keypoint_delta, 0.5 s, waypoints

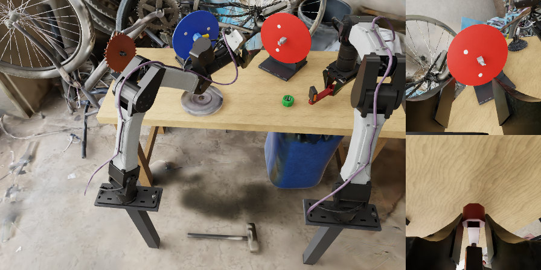R 406 738 773, 15 98 11, 48 3 -88, 32. L 129 602 869, 86 -25 44, 51 40 -76, 59. Camera 1332, -5 78 62, 100 6 0

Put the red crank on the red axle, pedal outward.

R499487497514503463483500519 L500500500502501497498498504
